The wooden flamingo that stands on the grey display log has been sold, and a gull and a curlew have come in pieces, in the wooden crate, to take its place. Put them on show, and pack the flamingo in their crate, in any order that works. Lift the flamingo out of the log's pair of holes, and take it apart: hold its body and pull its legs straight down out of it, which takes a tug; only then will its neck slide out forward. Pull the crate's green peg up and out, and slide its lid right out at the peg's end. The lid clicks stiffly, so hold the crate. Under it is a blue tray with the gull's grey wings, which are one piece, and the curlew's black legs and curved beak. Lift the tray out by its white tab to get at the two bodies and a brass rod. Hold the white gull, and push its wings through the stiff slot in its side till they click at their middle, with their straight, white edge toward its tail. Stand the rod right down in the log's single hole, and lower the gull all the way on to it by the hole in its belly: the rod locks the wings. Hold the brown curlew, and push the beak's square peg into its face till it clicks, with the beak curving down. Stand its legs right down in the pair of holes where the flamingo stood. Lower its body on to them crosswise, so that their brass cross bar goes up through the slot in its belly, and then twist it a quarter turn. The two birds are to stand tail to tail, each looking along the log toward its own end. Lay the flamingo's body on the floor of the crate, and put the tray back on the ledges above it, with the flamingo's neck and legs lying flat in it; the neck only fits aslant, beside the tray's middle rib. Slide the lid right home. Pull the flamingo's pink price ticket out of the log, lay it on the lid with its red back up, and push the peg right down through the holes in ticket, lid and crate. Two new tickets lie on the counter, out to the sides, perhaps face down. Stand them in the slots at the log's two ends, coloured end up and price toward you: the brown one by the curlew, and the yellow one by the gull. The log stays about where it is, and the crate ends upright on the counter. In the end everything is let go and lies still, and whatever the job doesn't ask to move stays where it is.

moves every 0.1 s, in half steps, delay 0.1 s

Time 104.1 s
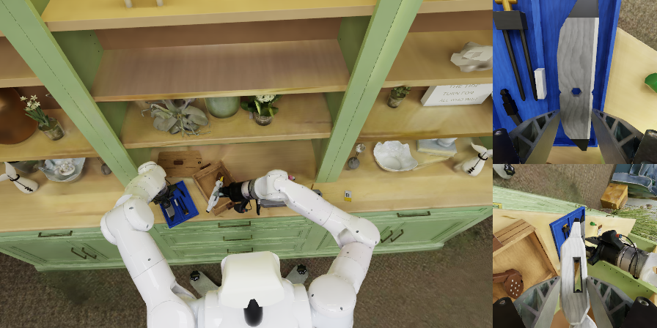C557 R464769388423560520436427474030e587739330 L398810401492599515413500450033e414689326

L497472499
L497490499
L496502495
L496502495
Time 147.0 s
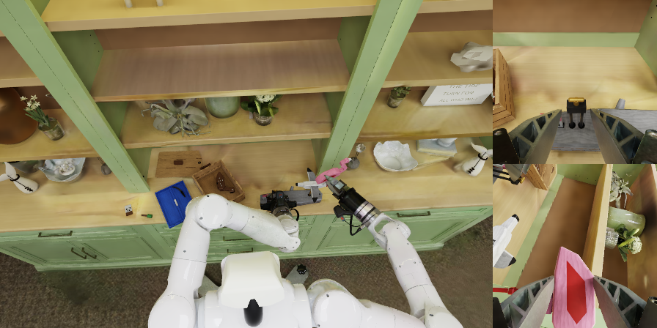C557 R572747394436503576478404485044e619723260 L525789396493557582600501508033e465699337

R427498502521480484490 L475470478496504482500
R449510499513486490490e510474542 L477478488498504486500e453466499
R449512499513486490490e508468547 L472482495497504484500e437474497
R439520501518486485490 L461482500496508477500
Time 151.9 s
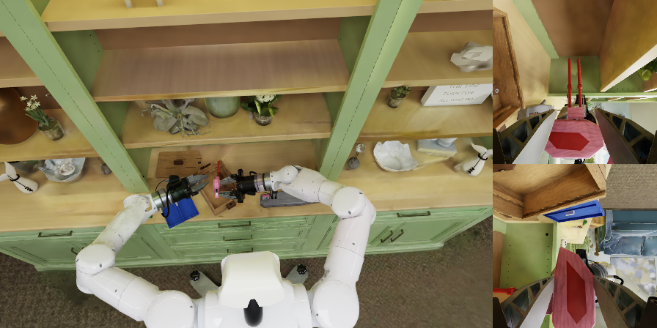C557 R465769394404527501500502400044e577705342 L455765402588507548508400500041e387716301

L526496519497498508491
L531500521498498510500
L533500520499500507500
L534500517
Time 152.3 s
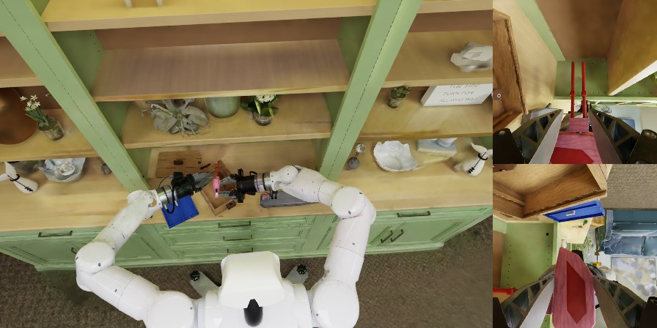C557 R465769394404527501500503400044e577705342 L460765405586514549514401503029e388715303

L527502516
L521504512
L510504508
L507502506
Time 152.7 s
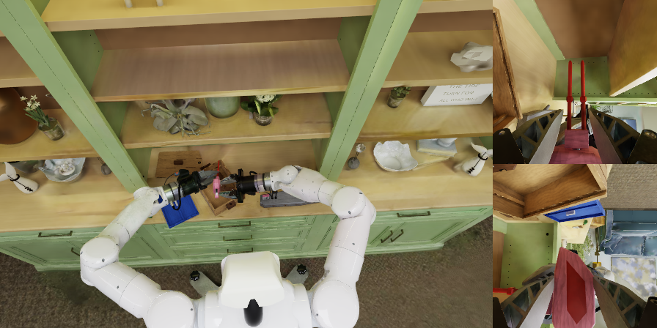C557 R465769394404527501500503400044e577705342 L465765408587514548514401503029e389715306

L502500504500500500470
L501500502500500500470
L498502501500500500480
L498502501500500500480
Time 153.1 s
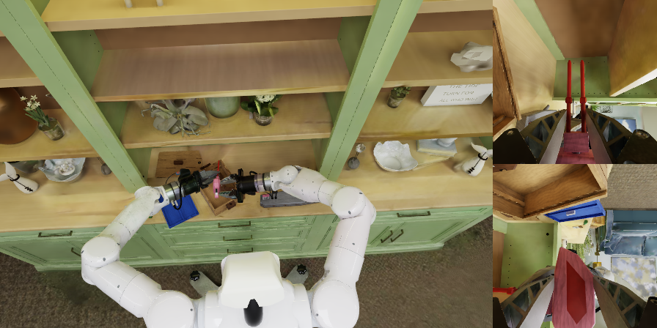C557 R465769394404527501500503400044e577705342 L465765408587514548514401503020e390715307

L498502501500500500480
hold
hold
hold
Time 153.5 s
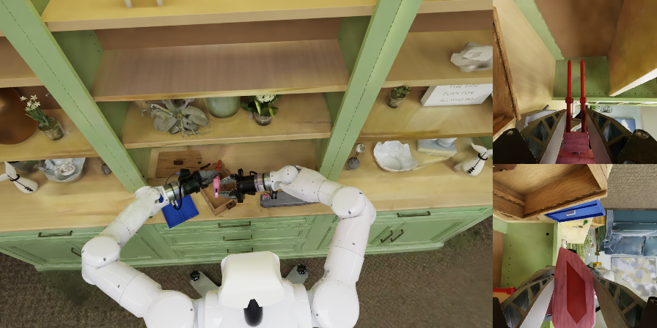C557 R465769394404527501500503400044e577705342 L465765408587513548514401503020e390715307

hold
L500502504
L500502509
L498502516
L498502521
R499500494 L497502528
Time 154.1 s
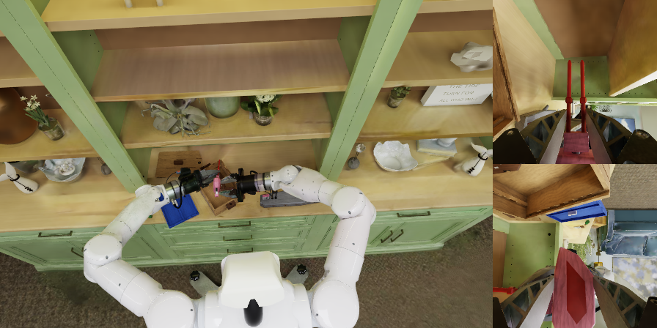C557 R465769395404527502499503400044e577705342 L466765410587513547514401503020e391715308

R499500494 L496500530
L498500521
L500500515
R500500504 L502500514
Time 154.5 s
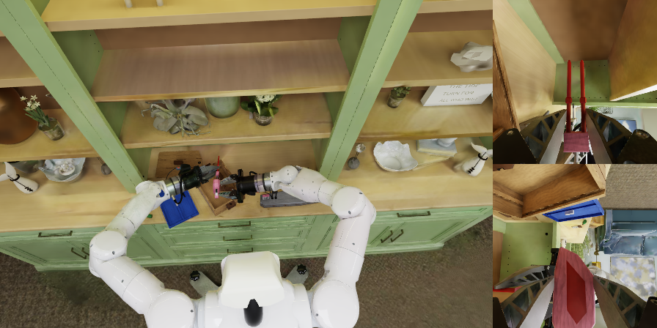C557 R464769394404527500500502400044e577705342 L465766415587514548515401503020e393716312

R500500504 L502498514
L502496514
R502500504 L502496510
R502500504 L504496509
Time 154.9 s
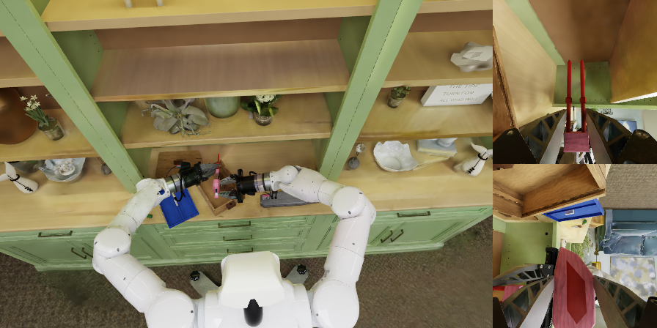C557 R464769394404527500500502400044e577705342 L465766418586514548515401503020e395717314

L502496510
L501496506
hold
hold
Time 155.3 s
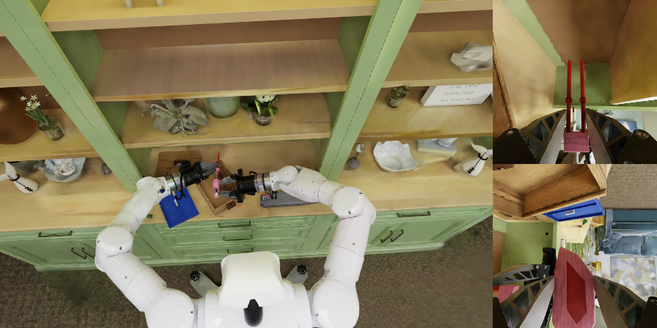C557 R464769394404527501500503400044e577705341 L465766419586514548515401503020e396717315

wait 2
R514496496490500502490 L494506496497496508490
R525490493482502504490 L487514491492492517490
R536486493476504504490 L476518487490490522490
R540482486473502503490 L471522485489488525490
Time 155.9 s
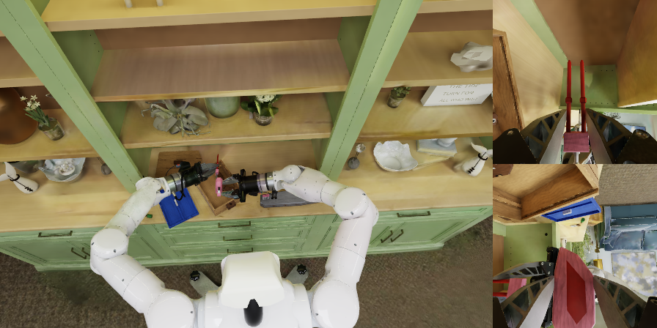C557 R468768393403526499499494400044e579705340 L463768418583523551522403507020e394714312

R544478485469502505490 L468526482488486527490
R546474486468504508490 L466526478487486530490
R540480486474502505490 L466526478486486533490
R532484488477502504490 L466526478486486533490
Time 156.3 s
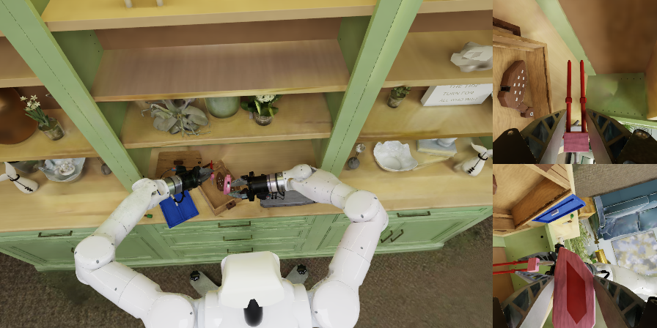C557 R477764391402522496498472404044e586705337 L457774415571544555541411519020e388708304

R520488491484502503490 L468526477486486533490e483494468
R516492493490500502490 L468528477486486533490e486500473
R508496494 L471524480487486530490
L471526480487486530490
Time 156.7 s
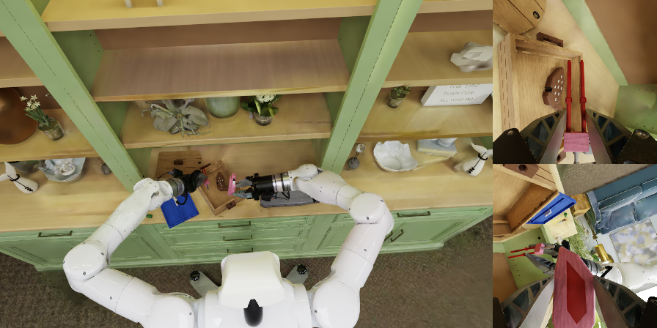C557 R481761389402520495498463407044e589705335 L448782410549567556560428535020e386705299

L469526479486486533490
L468532477486486533490
L470532478486486533490e507502515
L470538476484486533490e509508520
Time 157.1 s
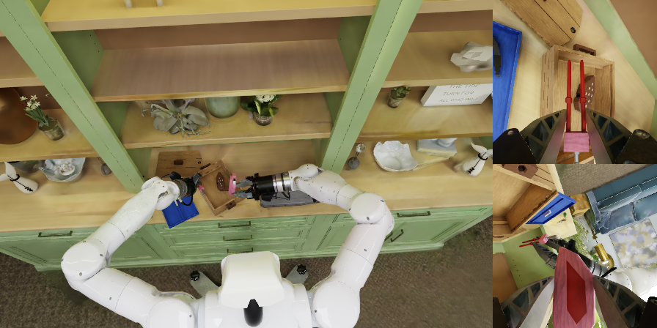C557 R481761389402520495498463407044e589705335 L441787407527580553569445547020e387703300

L470540478485488531490
L468542477485488531490
L462548478486486533490
L463550477486488533490
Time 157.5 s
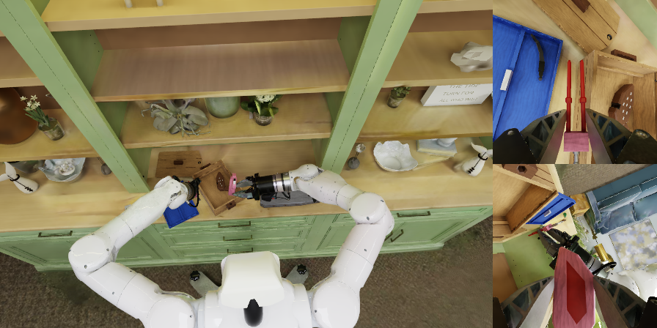C557 R481761389402520495498463407044e589705335 L433795403503589546573467559020e389704305

L477534484489494520490e516516526
L481526487492494517490e512522521
L477526488492490517490
L480528489492492517490
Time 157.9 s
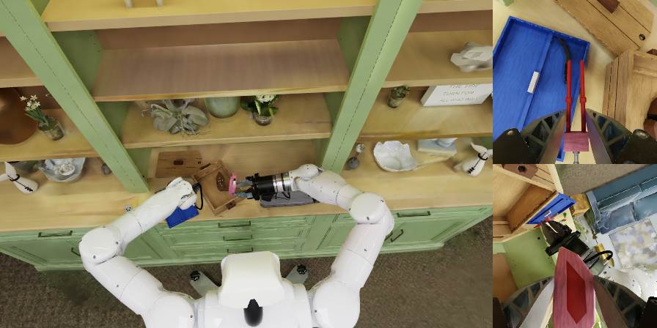C557 R481761389402520495498463407044e589705335 L428802399485591539573483566020e393706311

L486518493495496513490
L485516491496496511490
L486516493495496509490
L486516493495496509490e507518510
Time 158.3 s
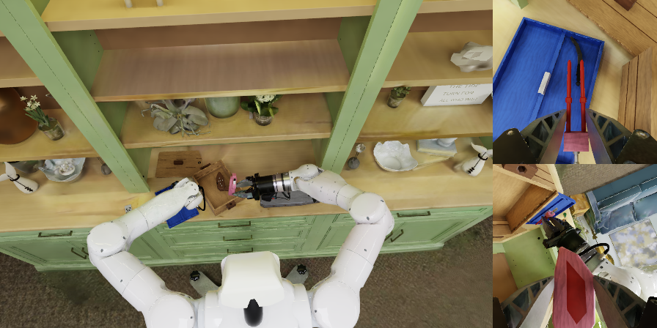C557 R481761389402520495498463407044e589705335 L425806398477591535572492569020e396707315

L489512494495496509490e506520508
L493510494496496506490
L492508497499496507490
L491510495499496507490
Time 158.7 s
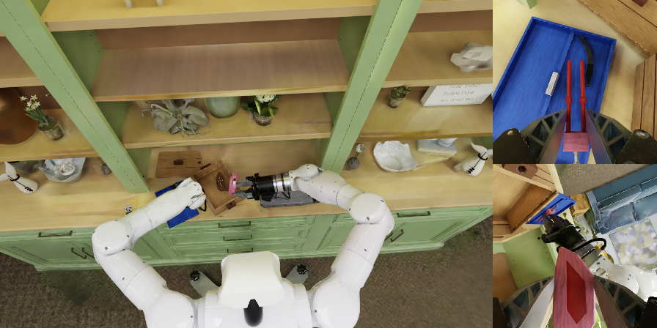C557 R481761389402520495498463407044e589705335 L423808397470590532570498571020e398709317

L493510494498498505490
L494506496
L495502498
L497502497
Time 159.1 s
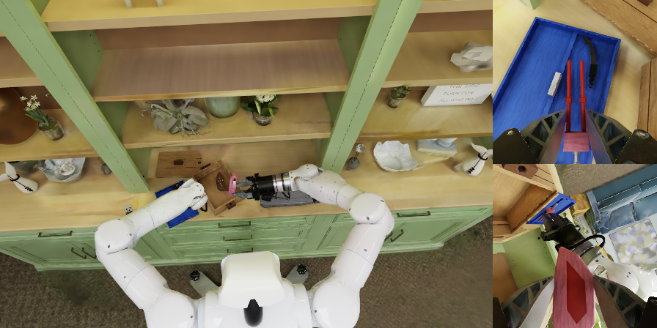C557 R481761389402520495498463407044e589705335 L422809397468590531570500572020e399710318

L497502497
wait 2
L498508501
L499516503503500501490
L499516503
L500516500
L501514502
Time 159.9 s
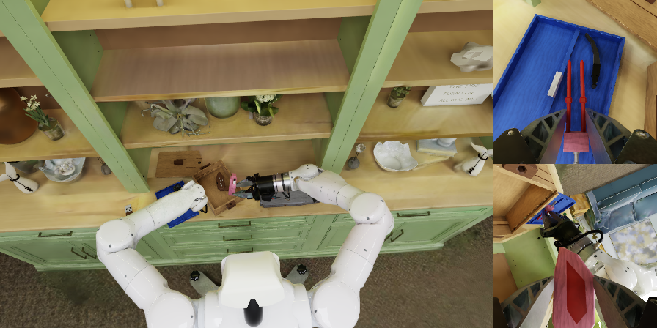C557 R481761389402520495498463407044e589705335 L421812397467589532570500572020e399711318

L501514502
L501510502
L501508502
L500506500
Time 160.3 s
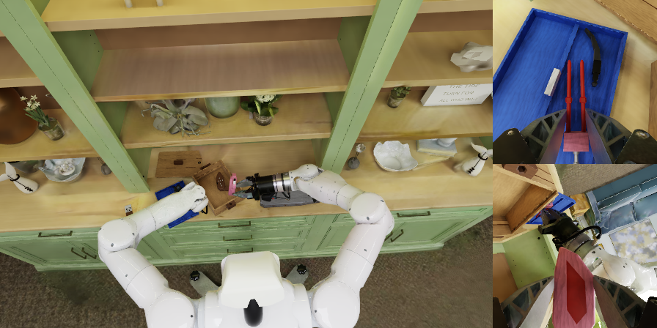C557 R481761389402520495498463407044e589705335 L422814397467589532570500572020e399712319

hold
hold
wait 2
L501500502501500502514
L501500502501500502509
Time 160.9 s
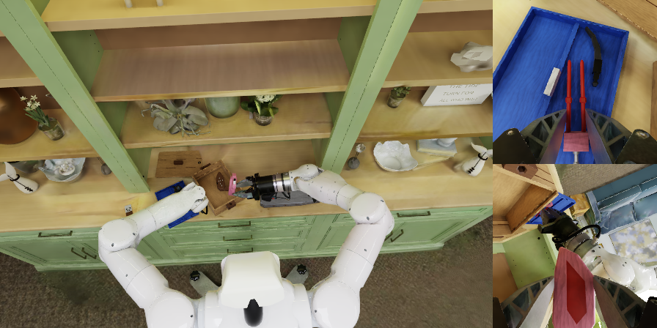C557 R481761389402520495498463407044e589705335 L422815397467589532569500572020e400712319

L502500499500500500507
hold
hold
hold
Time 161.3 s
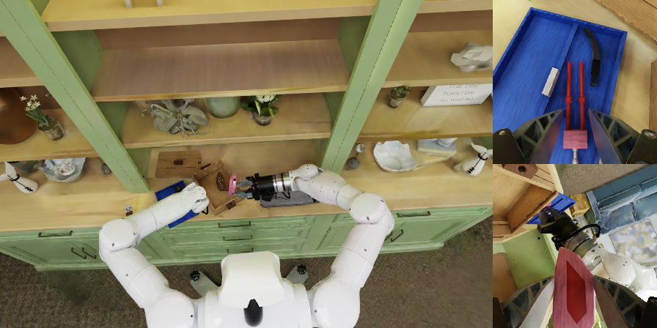C557 R481761389402520495498463407044e589705335 L422815397467589533570500572029e400712319

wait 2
L504488494
L508474490
L516458491503502497500
L520450491504504494500
L519444489508508490500
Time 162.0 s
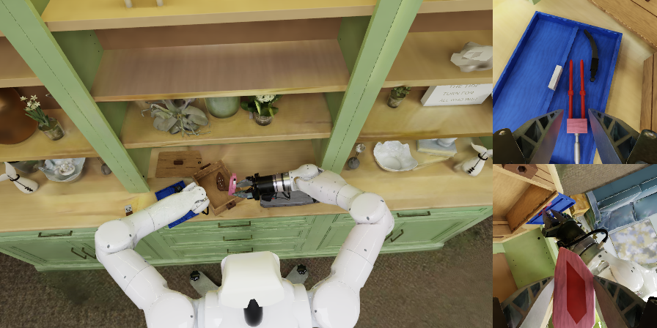C557 R481761389402520495498463407044e589705335 L424808394469589533570498571029e396709315

L521440488510512484500
L518442492512516479500
L518444496515518476500
L514448496516520473516
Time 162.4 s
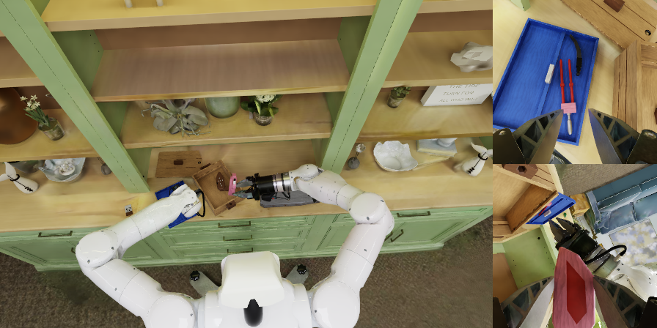C557 R481761389402520495498463407044e589705335 L428799392483589542576485563029e390707306

L514448496518520472516
L509448496518518472509
L511450495518520472500
L510450498518520472500
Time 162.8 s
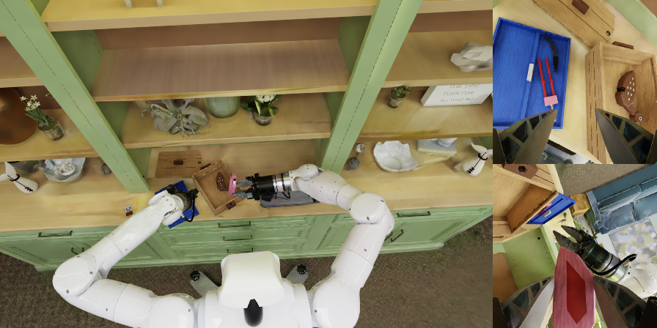C557 R481761389402520495498463407044e589705335 L432789391508585553579462548044e382708289

L510450498518520472500
L510450498518518472500
L507450497516518473500
L507450497516520473500
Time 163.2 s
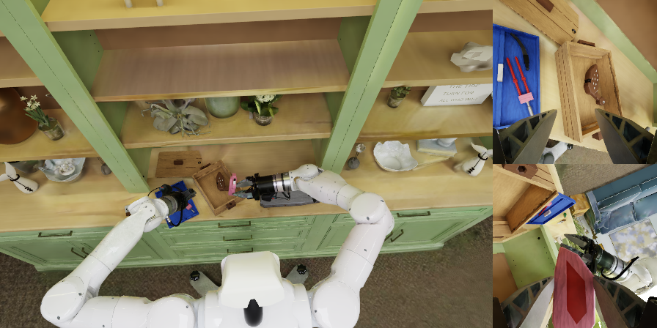C557 R481761389402520495498463407044e589705335 L437779390534573559575441530044e379711275

L506450499518518472500
R472504502503500503490 L505454498516518473500
R447506504505500506490 L506458495516520473500
R428508500508498507490 L505462496513518476500
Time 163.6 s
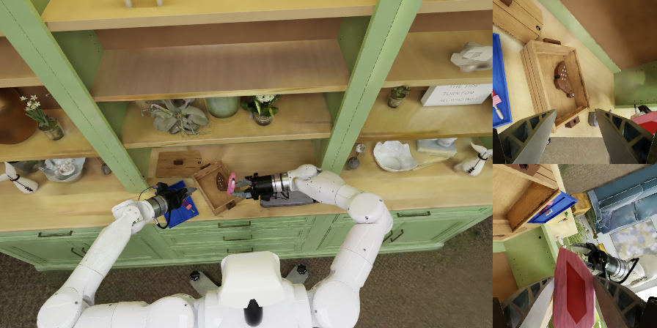C557 R476762390402518495498464407044e586706337 L440767389559553560563422507044e379712269

R424508501508498507490 L505468496512516477500
R435506501507498506490 L505474498510512482500
R435506503507500506490 L501480493506512484500
R430506505507500506490 L502472490507514481500
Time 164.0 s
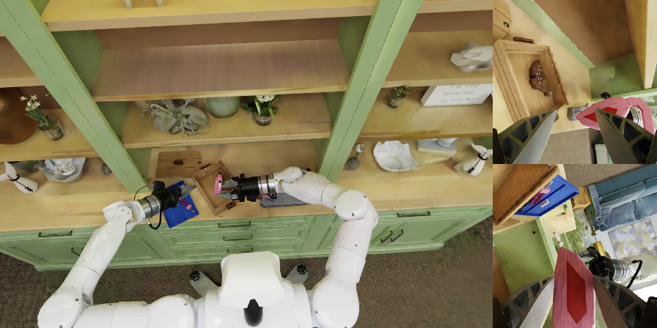C557 R465763390401515495500469405044e579710341 L441761388571541558552415496044e379712270

R426506501507498506490 L499472492507512481500
R454504501504500505490e475524507 L499488494504508489500
R463502501504500505490e480524505 L496484491504508489500
R462502504504500505490 L493476485504510485500
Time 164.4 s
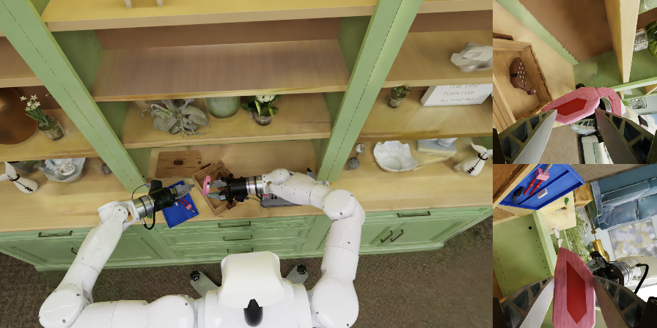C557 R454765391401512496501473404044e572714344 L442755387579530554542410488044e379712271

R456502500504500505490 L490476487503510483500
R470502501 L494488492501506488500
R480500500502500504490 L492490493501506493500
R484498503 L493488490500506491500
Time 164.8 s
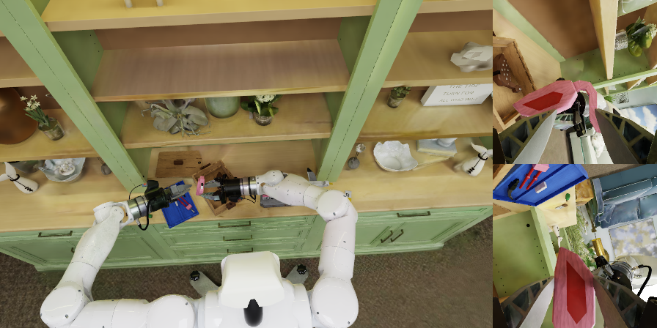C557 R447765391401509496501475403044e567717345 L440750384585519549531407483044e379712273

R485500500 L492488493499504492500
R487498499 L494492492499504494500
R489498500503500501490 L495490494502504495500
R491498500 L497498497
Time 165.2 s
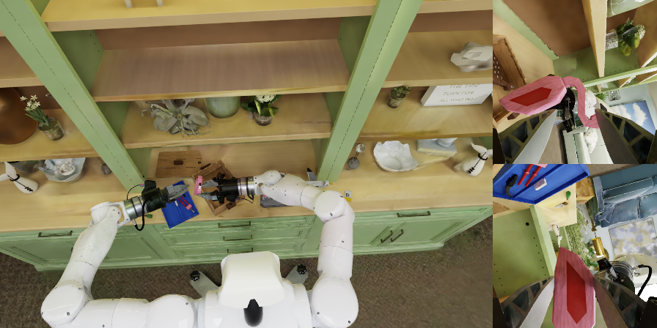C557 R445766391400509496502475403044e566718345 L439748383587515547526405482044e379712274

R495498498 L497498497498502496500
L497494493498504495500
L495494494
L497498497
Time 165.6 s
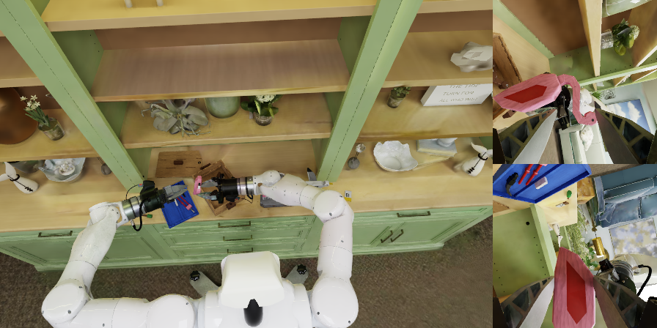C557 R445766392400509496501476403044e565718345 L438746382588512545523404481044e379712274

hold
hold
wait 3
L509500505502500499479
L518502510504500500479
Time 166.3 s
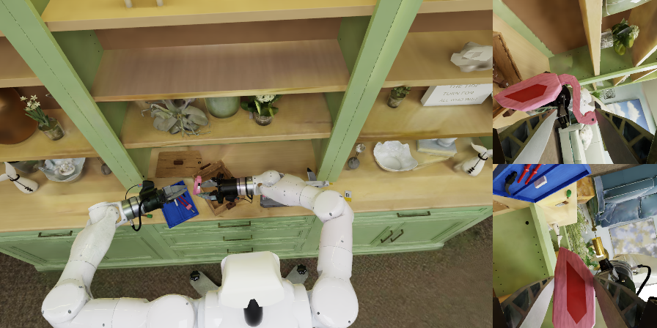C557 R444765391400509496502476403044e565718345 L438746382588512545523404482040e379712275

L529504515505500502488
L536508517
L538506516
L537508514
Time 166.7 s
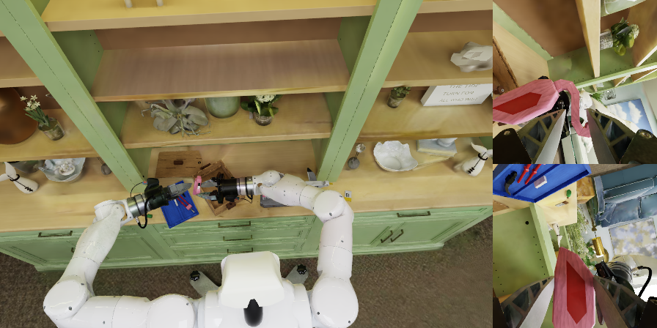C557 R444765391400509496502476403044e565718345 L443746385588511546524405479024e379712277

L530506513
L526506508
L516506506
L512506503
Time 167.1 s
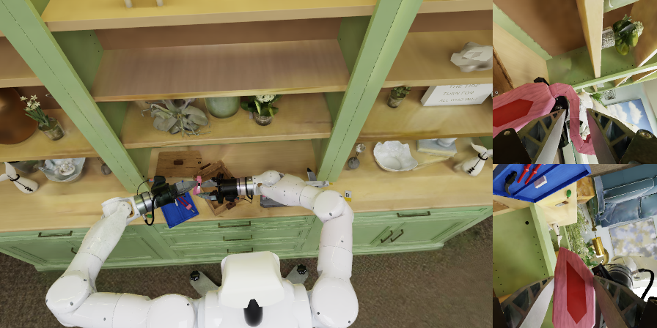C557 R444765391400509496502476403044e565718345 L448747387588511546523405479024e380712280

L505504502501500502476
L504504500501500502476
L502502499500500500489
L502502499500500500490
